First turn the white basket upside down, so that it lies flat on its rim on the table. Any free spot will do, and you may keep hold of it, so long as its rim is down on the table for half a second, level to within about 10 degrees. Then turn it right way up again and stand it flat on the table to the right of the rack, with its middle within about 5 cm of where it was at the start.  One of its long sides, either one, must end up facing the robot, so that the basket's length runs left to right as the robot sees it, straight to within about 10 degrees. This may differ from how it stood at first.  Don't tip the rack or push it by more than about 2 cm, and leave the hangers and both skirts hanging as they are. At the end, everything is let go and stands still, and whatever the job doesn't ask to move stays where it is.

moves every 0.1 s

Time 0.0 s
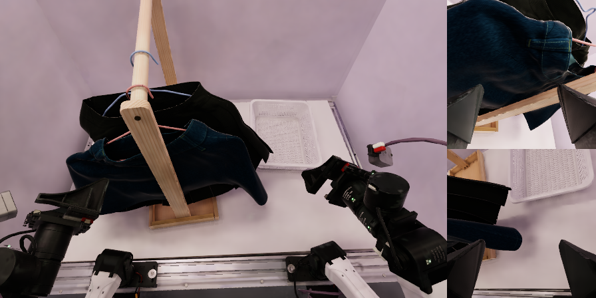C556 R566641322486543589590542494091 L433622305502501600563422499091

R506507509497498501487
R511514518494496503487
R518521528490493504490
R509524533489483505500
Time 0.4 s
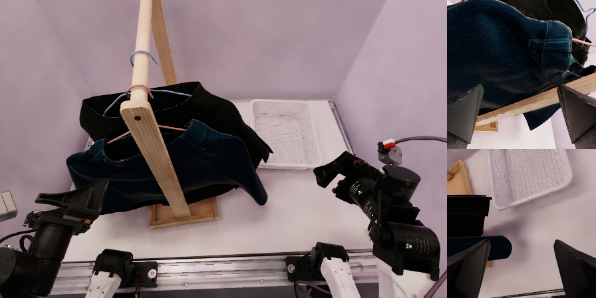C556 R575646326494551586588544480079 L433622305502501600563422499091

R500523536490475506500
R496515526495478504500
R501512525498482503500
R507510526499484502500
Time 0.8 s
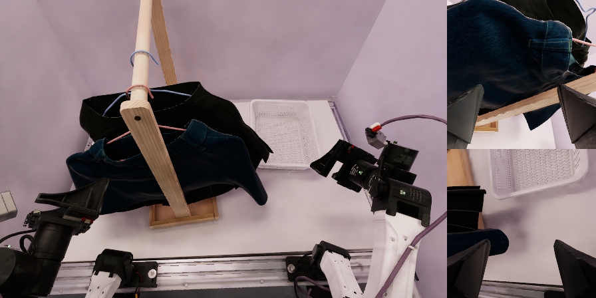C556 R575653334478560577587548487079 L433622305502501600563422499091

R515514531496486503500
R513511527497489502500
R514508529497489502500
R515503529499489502500
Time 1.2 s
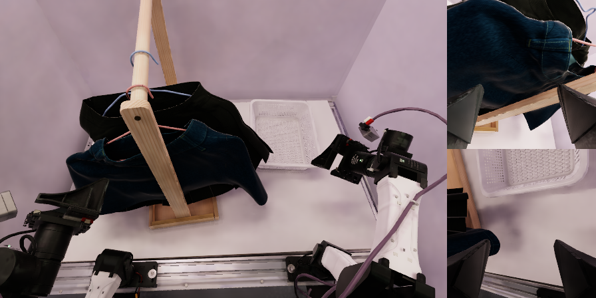C556 R581662343467568565585551489079 L433622305502501600563422499091

R519501533499489502500
R515502525499491502500
R514507523497491503500
R514507522496490503500
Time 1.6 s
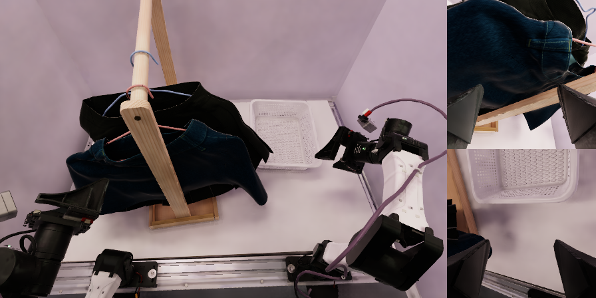C556 R586667352461571558584553491079 L433622305502501600563422499091

R519506529495489504500
R514507522496491504500
R512511519493491505500
R510508517493491506500
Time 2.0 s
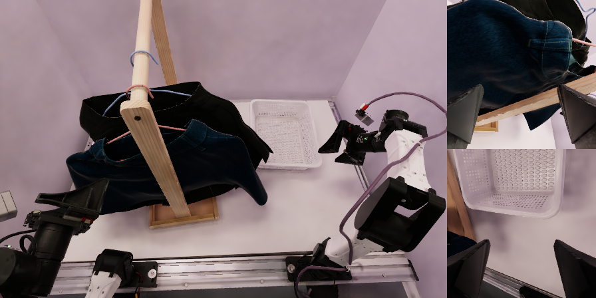C556 R592673361455575549584555493079 L433622305502501600563422499091

R513506523493490506500
R510509519493491506500
R504510511492492507500
R499505506493493506500
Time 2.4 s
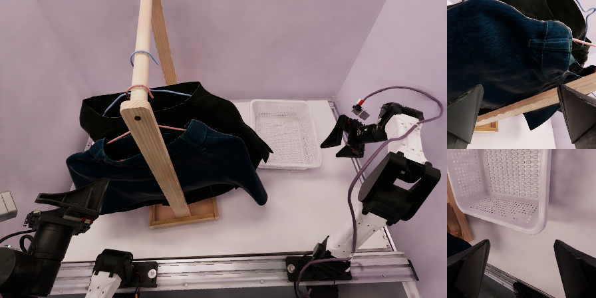C556 R597678369450577539582557494079 L433622305502501600563422499091

R498501506495494506500
R496501505495494505500
R496501503496495505500
R495500502496495505500
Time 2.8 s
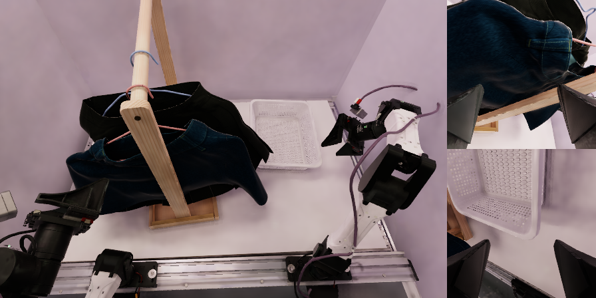C556 R599681372447578534581558494079 L433622305502501600563422499091

R494499502496495505500
R494498503496496505500
R493499503496496504500
R492498500497496504500
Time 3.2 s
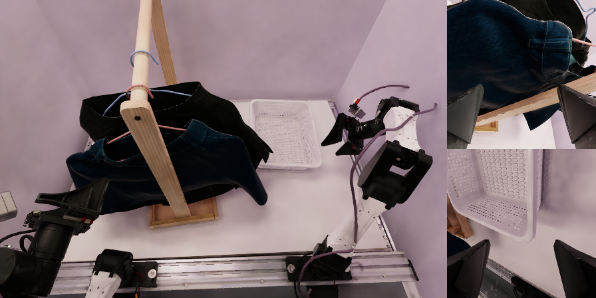C556 R600683373445578531580559493079 L433622305502501600563422499091

R491496499498496504500
R492494498499497503500
R492493498499497503500
R492493498500498503500
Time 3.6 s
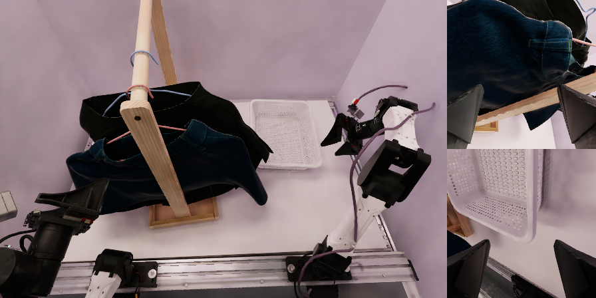C556 R599683373444578529580560493079 L433622305502501600563422499091

R492493498500498503500
R493494498500498503500
R494495499
R496496500
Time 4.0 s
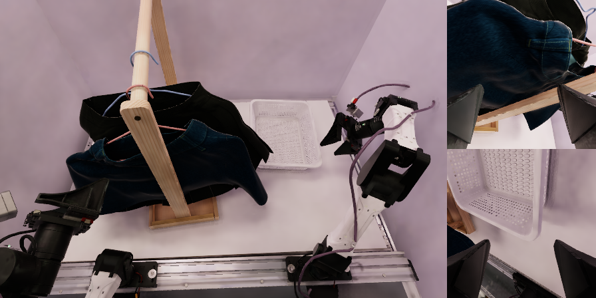C556 R598682373443577528579561495079 L433622305502501600563422499091

R498499500
hold
hold
hold
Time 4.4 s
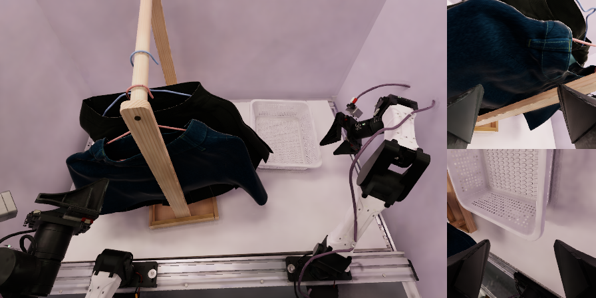C556 R597682373442576528578562495079 L433622305502501600563422499091

hold
R498511502500500499490
R496521504500500499490
R492530505500500499493
R491534506
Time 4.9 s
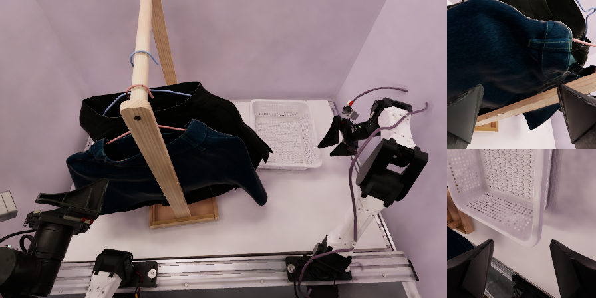C556 R596685373441576527578562496070 L433622305502501600563422499091

R492530507
R497520508
R498517507501503499500
R497515506500503499500
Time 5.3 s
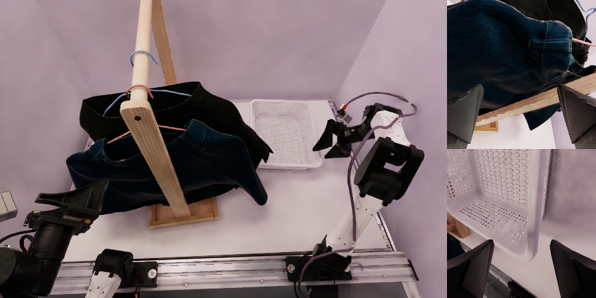C556 R594692375441576527579562497070 L433622305502501600563422499091

R495516504
R494515503
R495514502
R496514502
